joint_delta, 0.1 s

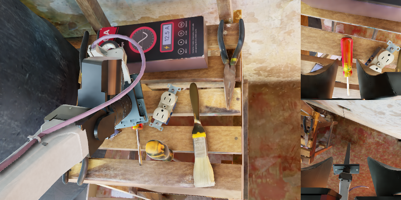R joints -10 86 110 -88 -5 -9, 271 -349 316, 44 0 -90, 0 -100 -1, 87. L joints -28 84 36 -14 -9 -16, 260 191 23, 48 -8 -87, -16 -99 0, 43. Camera 6 12 685, 37 19 -91, -25 -92 -29

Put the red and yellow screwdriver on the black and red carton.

L501503498501500499499
